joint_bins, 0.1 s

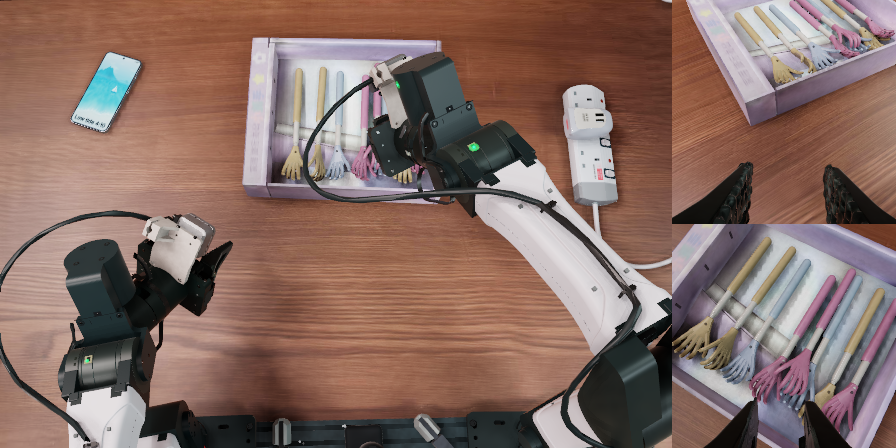R joints 28 96 78 -33 0 0, 404 -42 185, 55 29 -78, 46 -89 0, 20. L joints 9 46 22 -16 36 27, 259 196 144, 71 -47 -52, -55 -83 1, 33. Camera 40 30 906, 30 0 -95, -2 -100 -1

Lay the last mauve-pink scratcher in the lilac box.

done
